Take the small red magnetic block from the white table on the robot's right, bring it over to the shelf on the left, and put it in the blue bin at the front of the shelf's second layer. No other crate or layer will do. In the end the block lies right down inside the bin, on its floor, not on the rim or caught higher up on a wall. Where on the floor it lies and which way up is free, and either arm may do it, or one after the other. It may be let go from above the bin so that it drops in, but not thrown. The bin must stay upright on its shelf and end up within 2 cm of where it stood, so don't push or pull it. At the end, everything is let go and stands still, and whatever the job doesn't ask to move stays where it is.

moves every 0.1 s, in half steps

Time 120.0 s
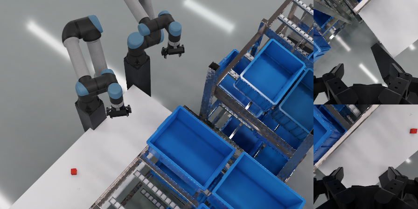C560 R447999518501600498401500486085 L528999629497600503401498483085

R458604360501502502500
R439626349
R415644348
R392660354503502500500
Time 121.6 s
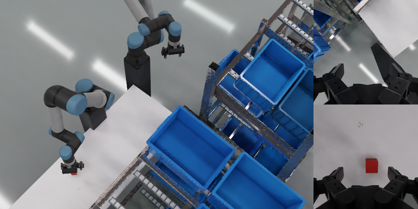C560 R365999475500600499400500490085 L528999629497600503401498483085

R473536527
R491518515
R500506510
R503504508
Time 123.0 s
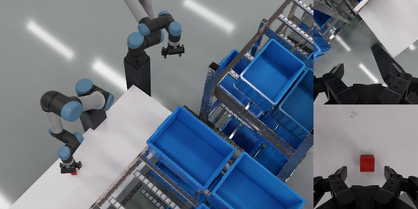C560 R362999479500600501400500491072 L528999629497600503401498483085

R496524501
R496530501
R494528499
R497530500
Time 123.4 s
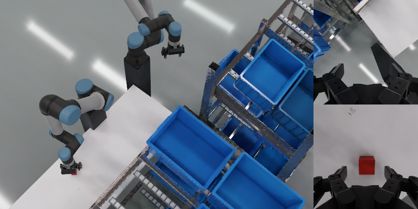C560 R361999479500600501400500491072 L528999629497600503401498483085

R497532500
R497524500
R496524498
R498526497
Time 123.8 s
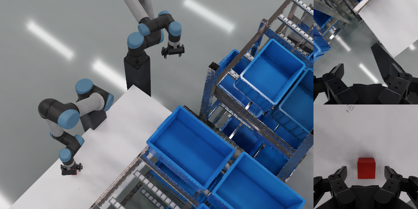C560 R361999479500600501400500491072 L528999629497600503401498483085

R499534498
R499530498
R499520498500500500460
R499508498500500500460
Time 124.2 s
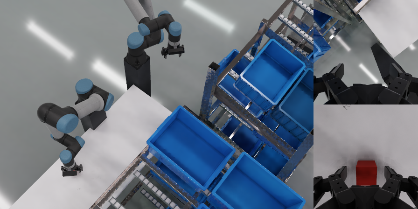C560 R361999479500600501400500491064 L528999629497600503401498483085

R499500498500500500460
R497500500500500500460
R497500500500500500460
R499500498500500500467
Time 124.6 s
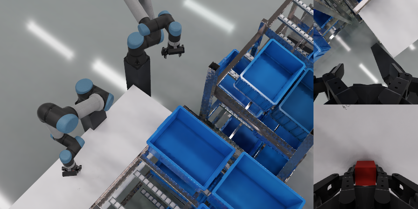C560 R361999479500600501400500491033 L528999629497600503401498483085

R500500500500500500467
R500500500500500500467
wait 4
R500484500 L502490506500498500500
R500468500 L504482512499496498500
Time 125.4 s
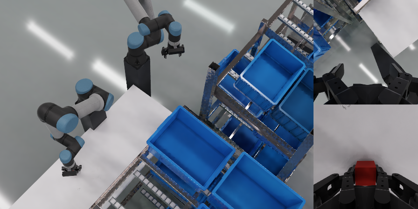C560 R361999479500600501400500491033 L529999630497600503402498482085

R511442507500508500490 L509464521496492498500
R518426514498516501490 L511454527495488497500
R538412529498524501490 L514438534493486498500
R551406539498522501490 L515432539495484497500
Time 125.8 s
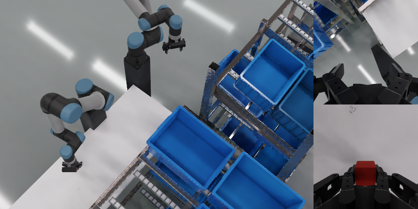C560 R365999482500600501400500501033 L531999635499600500403499476085

R573408544500522500490 L518424545492482496500
R585410540500522500490 L519422546492482496500
R599416531500522500490 L520420548492482496500
R603418523500522500490 L519420546493482495500
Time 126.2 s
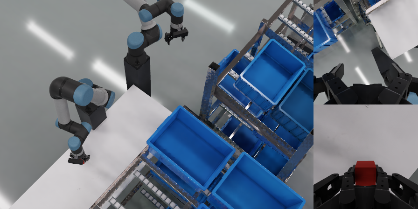C560 R381999489500600501401500515033 L534990644501600495406499465085

R606422518500510500490 L517420548493482495500
R608422517500500500490 L517420548491482495500
R609422518498486501490 L520420548492482496500
R607422520498482501490 L519420546492480496500
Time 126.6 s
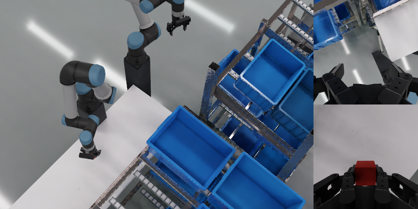C560 R400999493500600501401500514033 L537976652505599491411500454085

R605422524497478500490 L519420546492480496500
R604422528499478498490 L517422548492482496500
R603422533499478498490 L519422546492482496500
R601422537500478500490 L519422546493482495500
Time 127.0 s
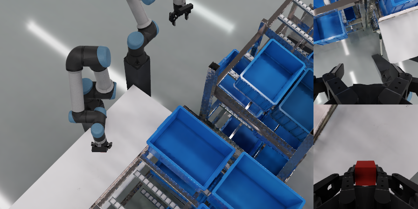C560 R419999498500600501400500500033 L540962661508599487417500444085

R564450523500486500490 L512450528495488497500
R527476509500494500490 L506478513
hold
hold
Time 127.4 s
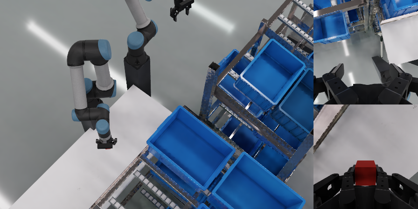C560 R425999501500600501400500495033 L541957663510598486419500441085

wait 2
R506498501497498500490
R521498504496494501490
R543496512494486502490
R567496521493478501490
R587494533490472500490
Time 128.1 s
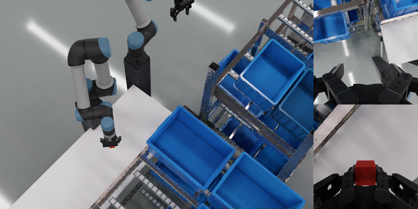C560 R433999503500600497401499486033 L541957663510598486419500441085

R606494544487466500490
R620492561486462498490
R630490578485456497490
R635488597483454495490
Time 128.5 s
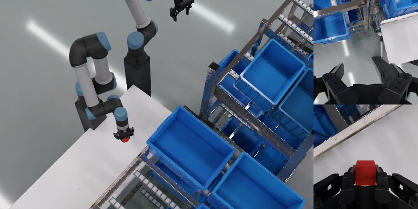C560 R455999514503599488407498462033 L541957663510598486419500441085

R637486616482450494490
R635486635483448491490
R627484654483446488490
R617482670484446487490
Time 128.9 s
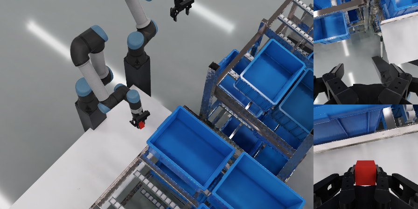C560 R480999539515597480425498434033 L541957663510598486419500441085

R601480683486448486490
R584480691488448484490
R563480695490450485490
R543480693490452485490
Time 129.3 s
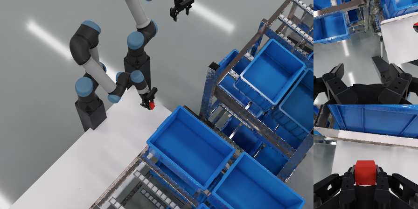C560 R495999573531593480450499414033 L541957663510598486419500441085

R527480685493456485490
R512482674495458484490
R499484656497462487490
R490486636499468488490
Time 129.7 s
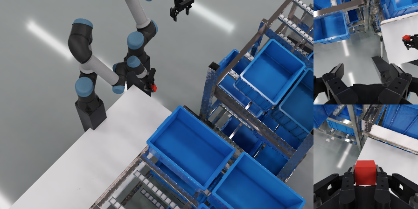C560 R497999604545589487473500404033 L541957663510598486419500441085

R486488608498474491490
R485492581499482493490
R488496550500488497490
R493500521
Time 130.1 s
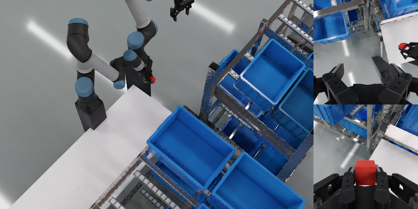C560 R495999617549587492484500401033 L541957663510598486419500441085

R497502505
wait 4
R506500501
R522498503
R549494507499498498490
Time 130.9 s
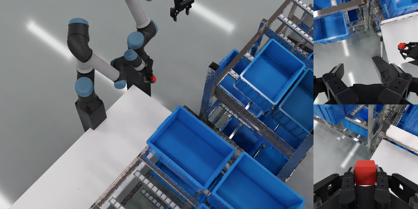C560 R498999618549587493485500401033 L541957663510598486419500441085

R576490512499498496490
R600488517499496493490
R623488520499496493490
R644490527499494493490
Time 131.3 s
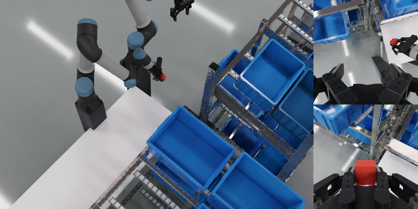C560 R516999621553585493487500401033 L541957663510598486419500441085

R657494531499494493490
R669502537499492493490
R677512541500492490490
R681520545500490490490
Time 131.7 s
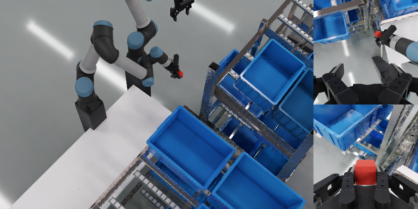C560 R547999627558581496491501400033 L541957663510598486419500441085

R681530548500492490490
R679538552500492490490
R674550556500492490490
R664560556500490490490
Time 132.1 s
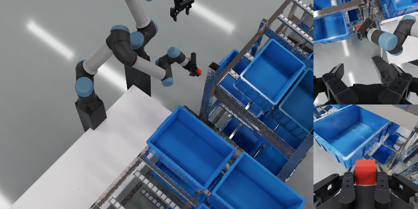C560 R580999637563577499496501400033 L541957663510598486419500441085

R656568558500490490490
R640574558500492490490
R627578558500492490490
R609580554498492491490
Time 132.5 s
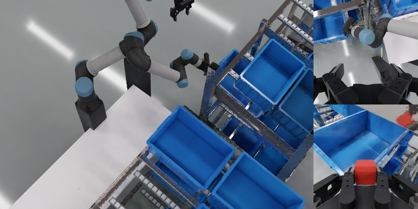C560 R605999647568573502502501400033 L541957663510598486419500441085

R595580552498492491490
R578578548499492493490
R565574543499494493490
R553568537499494493490
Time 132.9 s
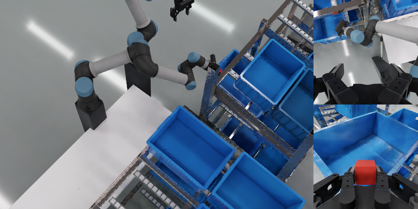C560 R619999655572569505506500400033 L541957663510598486419500441085

R540560535501496494490
R528550526499496496490
R519538521
R510524513
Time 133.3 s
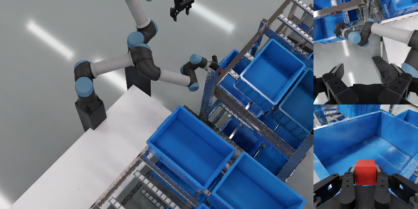C560 R625999659574567506508500400033 L541957663510598486419500441085

R505512506
R500506503
R498506501
R498506501
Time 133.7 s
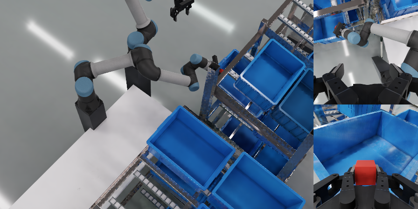C560 R625999660574567506508500400033 L541957663510598486419500441085

R500506500
hold
hold
hold
hold
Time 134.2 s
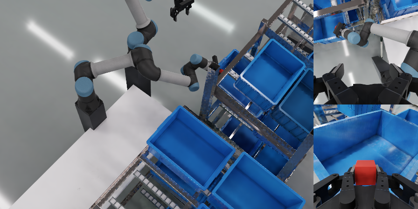C560 R625999660574567506508500400033 L541957663510598486419500441085

R500500500502498499540
R498500501502498499540
R498500501500500500540
R499498498500500500540
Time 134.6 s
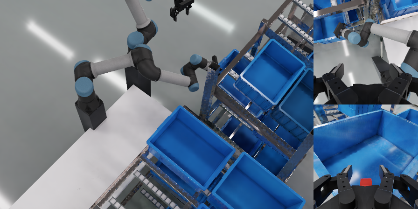C560 R625999660574567506509500400052 L541957663510598486419500441085

R499494498500500500533
R496492501502500499521
R485476504500500500509
R474464505
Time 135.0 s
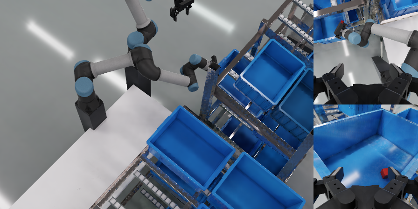C560 R623999660573568506509500400085 L541957663510598486419500441085

R453440512
R441424516
R428410519
R425406518
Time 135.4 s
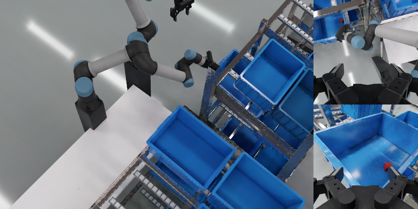C560 R612999662573568507509500400085 L541957663510598486419500441085

R436420515
R450434514
R476462509
R489478506
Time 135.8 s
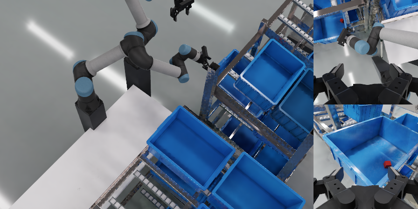C560 R604999664573568507509500400085 L541957663510598486419500441085

R501492502
R500492500
R500492500
R500494500
hold
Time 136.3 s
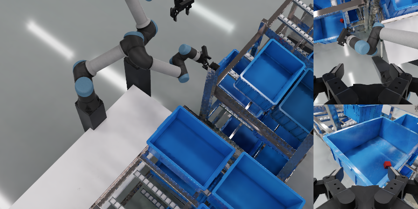C560 R604999664574567507509500400085 L541957663510598486419500441085

hold
hold
hold
hold
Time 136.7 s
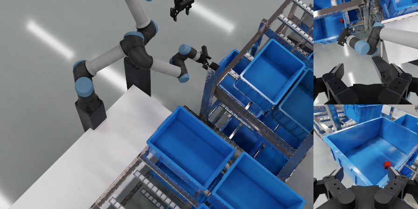C560 R604999664574567507509500400085 L541957663510598486419500441085

hold
hold
hold
hold
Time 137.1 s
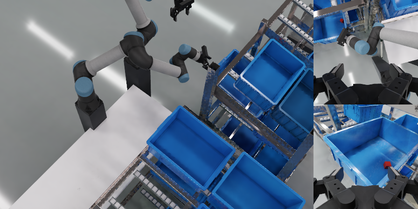C560 R604999664574567507509500400085 L541957663510598486419500441085

hold
hold
hold
hold
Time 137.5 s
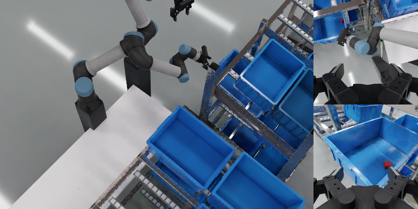C560 R604999664574567507509500400085 L541957663510598486419500441085

done
